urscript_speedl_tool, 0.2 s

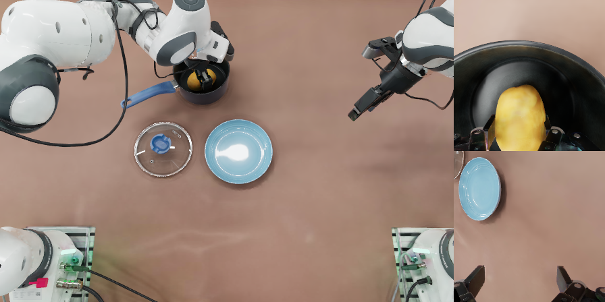R 332 865 391, -41 86 -29, 71 50 50, 86. L -94 1020 579, -1 100 -1, 46 0 -89, 56. Camera 1049, -1 95 32, 100 1 0

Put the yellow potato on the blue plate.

speedl(in_tool([0.000, 0.000, 0.000, 0.00, 0.00, 0.00]), a=5) # right
rq_move(0) # right
speedl(in_tool([-0.008, 0.003, -0.056, -0.01, 0.02, -0.02]), a=5) # left
rq_move(207) # left
